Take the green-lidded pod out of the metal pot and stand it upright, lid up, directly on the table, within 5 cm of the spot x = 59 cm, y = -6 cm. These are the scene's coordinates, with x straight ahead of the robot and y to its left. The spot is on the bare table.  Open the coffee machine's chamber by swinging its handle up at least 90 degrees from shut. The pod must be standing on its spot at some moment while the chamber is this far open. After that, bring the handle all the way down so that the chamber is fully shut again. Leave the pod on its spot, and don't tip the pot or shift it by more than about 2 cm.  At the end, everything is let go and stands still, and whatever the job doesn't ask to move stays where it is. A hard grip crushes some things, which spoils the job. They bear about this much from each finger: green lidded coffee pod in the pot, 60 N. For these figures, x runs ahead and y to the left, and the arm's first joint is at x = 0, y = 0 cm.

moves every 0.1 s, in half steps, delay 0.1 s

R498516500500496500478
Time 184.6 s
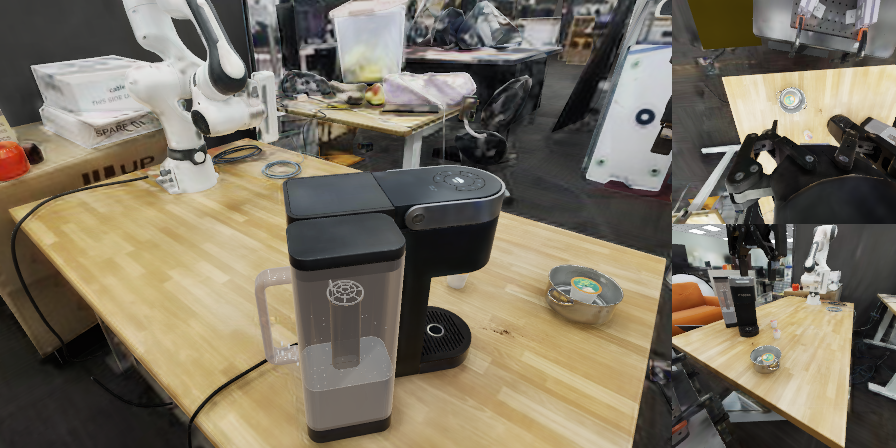C530 R621551384493600498430494428088e670447280

R495534503500492500478
R491550506502478500480
R487562509504464499491
R488566511504454499500
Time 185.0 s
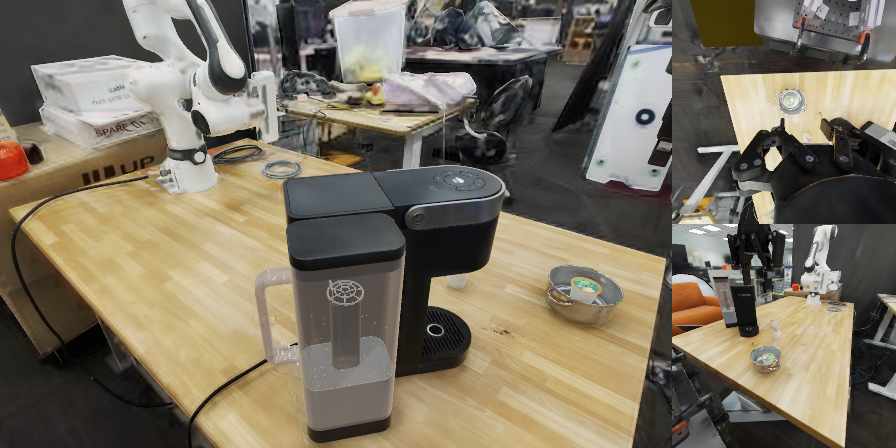C530 R621557384494600498439495421066e668447283

R488566513504448499500
R491566514504446499500
R491564514504444499500
R491564514504442499500
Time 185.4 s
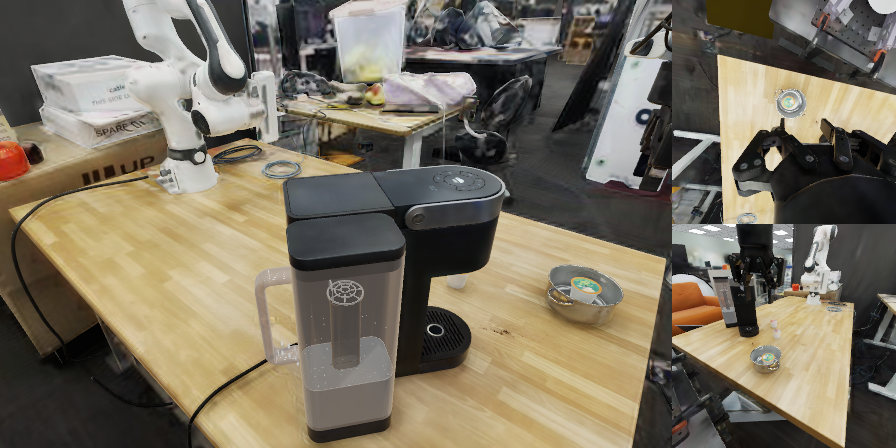C530 R619566384496600497458495409066e665446288

R491564514506442499500
R491564514506442499500
R491566514506442499500
R491566514506442499500
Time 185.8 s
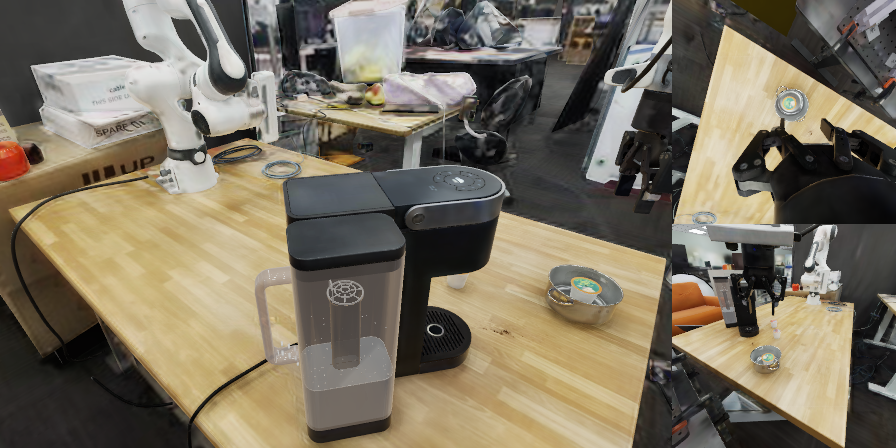C530 R618577385498600497490497401066e659446296

R491566514504444499500
R491566514504444501500
R490564512504444501500
R490564512504444501500
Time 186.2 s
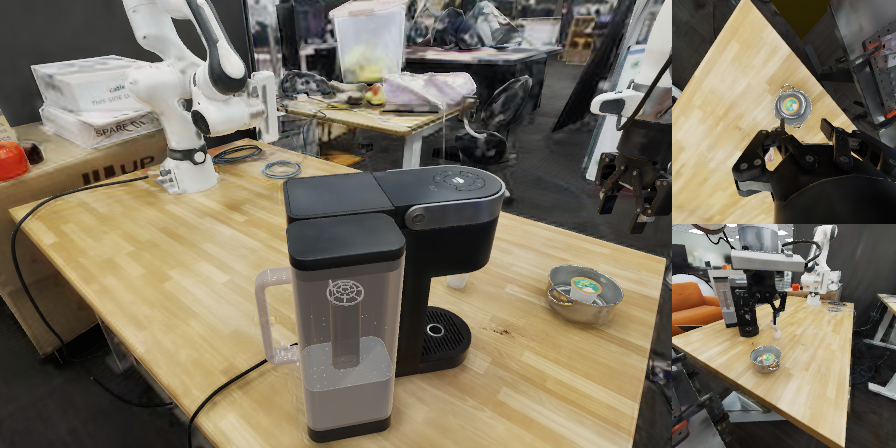C530 R617585386500600498515498401066e654447301

R490566510504444501500
R490572512504450501500
R492574512504458501500
R494564511504470501500
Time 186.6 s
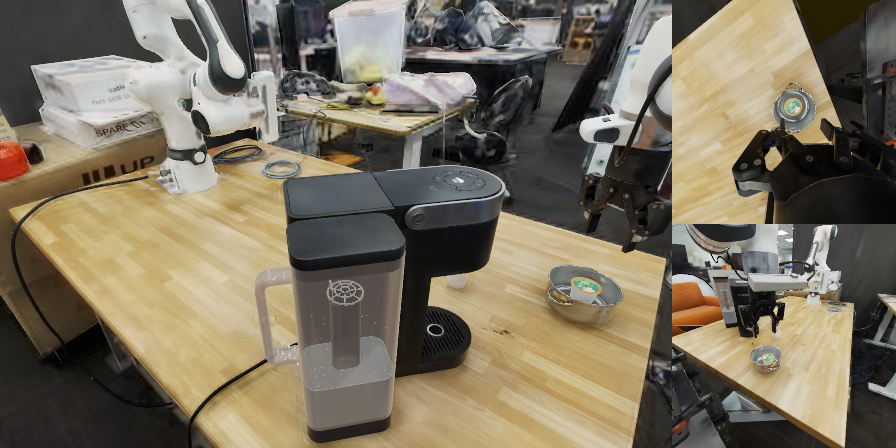C530 R616596386501600499542499409066e647449309

R496556509502480502500
R494548509502490502500
R492538510502494502500
R490532512
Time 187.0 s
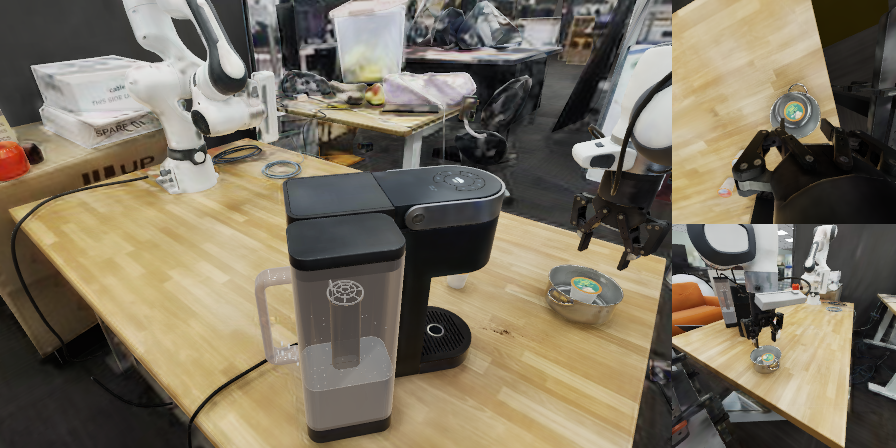C530 R617603386501600499547498412066e641451313

R491526514
R491518516
R493516518
R495514517
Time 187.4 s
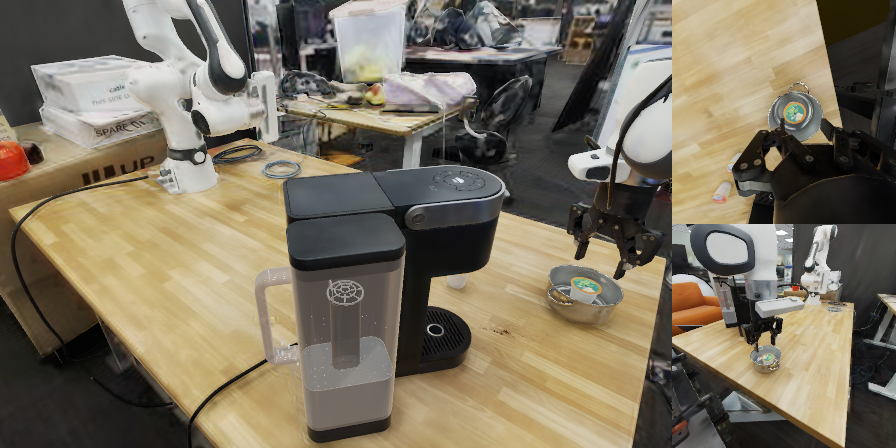C530 R616607385501600498547498412066e638453316

R495516517
R495516515
R495512515
R495508515
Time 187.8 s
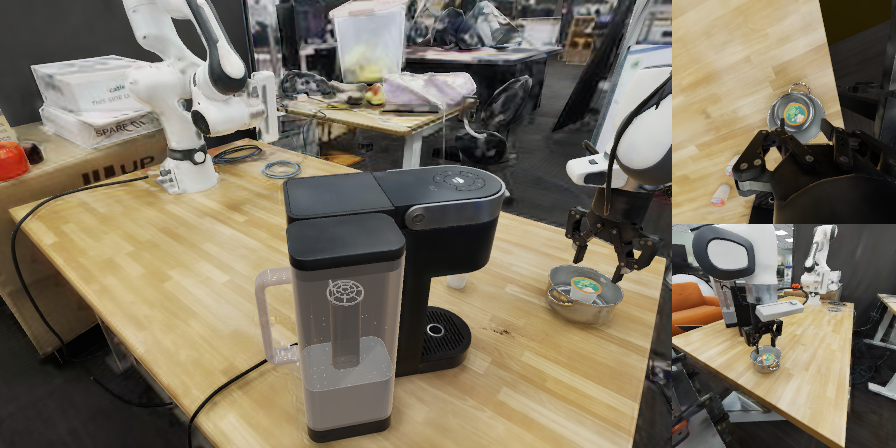C530 R616609385501600498548498412066e637454317

R495502517
R495500517
R495498517
R495498515
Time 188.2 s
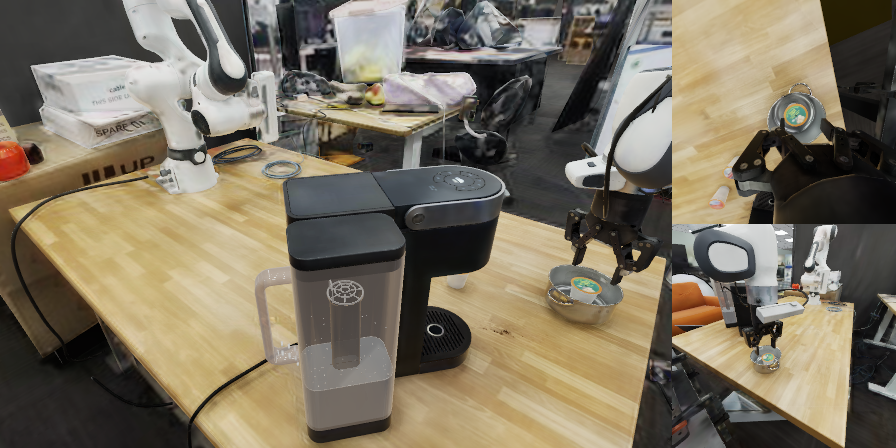C530 R616609386501600499548498412066e636454318

R495498515
R495498513
R495498513
R496500513
R496500511
R496500509
